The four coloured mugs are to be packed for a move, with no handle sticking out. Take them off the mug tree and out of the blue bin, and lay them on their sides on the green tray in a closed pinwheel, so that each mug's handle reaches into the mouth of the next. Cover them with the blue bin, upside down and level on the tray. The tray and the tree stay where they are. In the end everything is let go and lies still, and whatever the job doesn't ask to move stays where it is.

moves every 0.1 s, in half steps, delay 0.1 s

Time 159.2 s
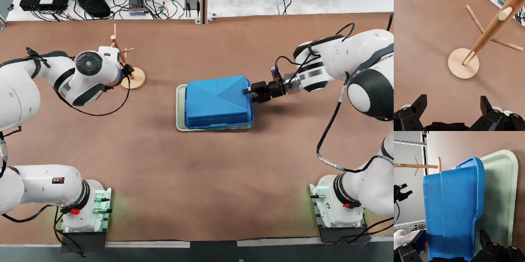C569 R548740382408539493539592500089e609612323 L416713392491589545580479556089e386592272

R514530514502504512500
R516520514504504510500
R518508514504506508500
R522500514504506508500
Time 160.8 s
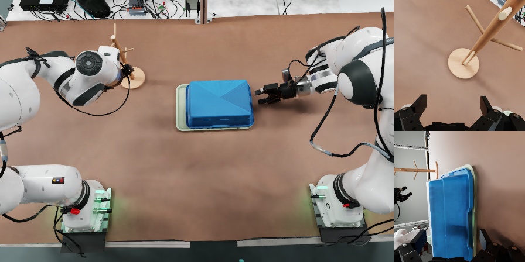C569 R563746386407537494537593501089e612616331 L416713392491589545580479556089e386592272

R540390487500504490500
R530400481500504490500
R518430474500504494500
R510460472
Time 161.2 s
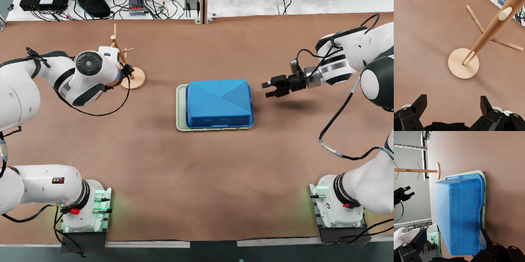C569 R569732388409542494542591502089e618608323 L416713392491589545580479556089e386592272

R506482472
R508492476
R508494480
R508492484
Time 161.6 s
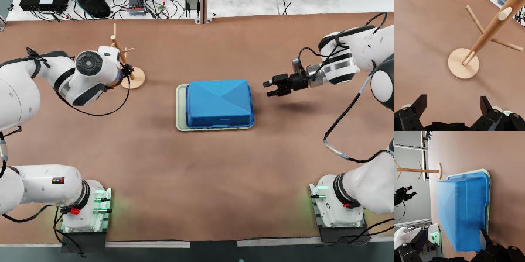C569 R569731387409542494542591502089e621605320 L416713392491589545580479556089e386592272

R506488486
R504486490
R502486494
R500490496
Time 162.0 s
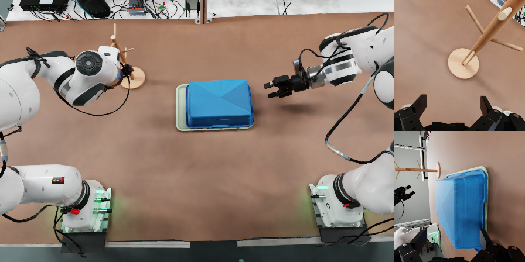C569 R570731385410543495543590501089e622604319 L416713392491589545580479556089e386592272

R500496500
hold
R500504502
R500506502
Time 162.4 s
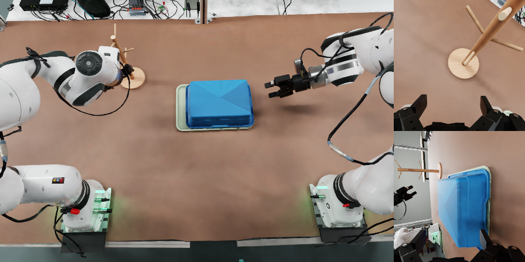C569 R570729385410542495542591501089e623603317 L416713392491589545580479556089e386592272

R500506502
R500506502
R500506502
R500506502
R500506502
R500506502
R500506502
R500506502
R500506502
R500506502
R500504502
R498502504
R498500504
R498500504
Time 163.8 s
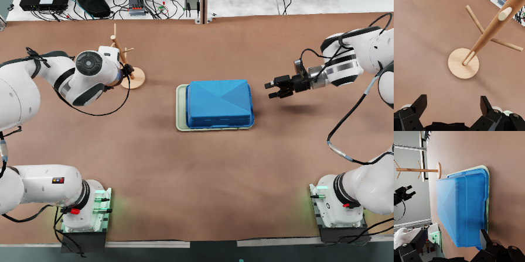C569 R570730385410543495543590501089e622604318 L416713392491589545580479556089e386592272

hold
hold
hold
hold
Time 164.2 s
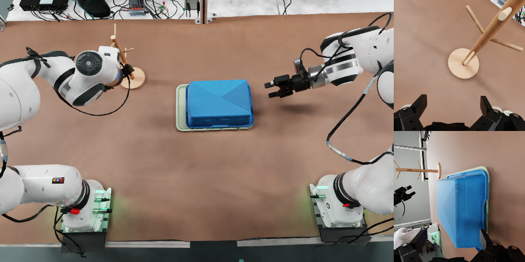C569 R570730385410543495543590501089e622604318 L416713392491589545580479556089e386592272

hold
hold
hold
hold
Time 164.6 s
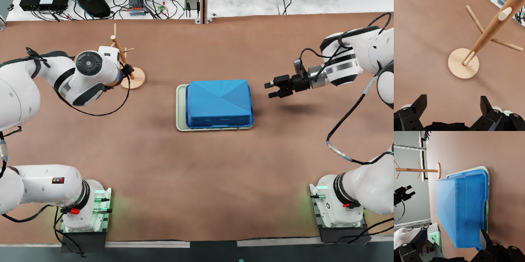C569 R570730385410543495543590501089e622604318 L416713392491589545580479556089e386592272

hold
hold
hold
hold
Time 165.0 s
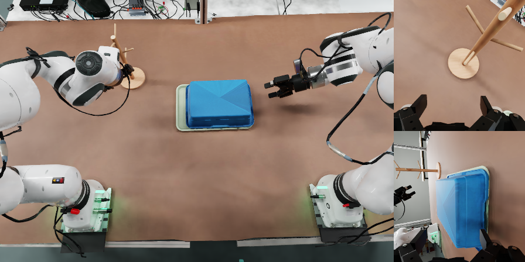C569 R570730385410543495543590501089e622604318 L416713392491589545580479556089e386592272

hold
hold
hold
hold
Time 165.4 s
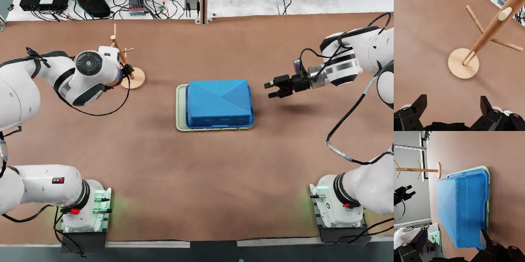C569 R570730385410543495543590501089e622604318 L416713392491589545580479556089e386592272

done
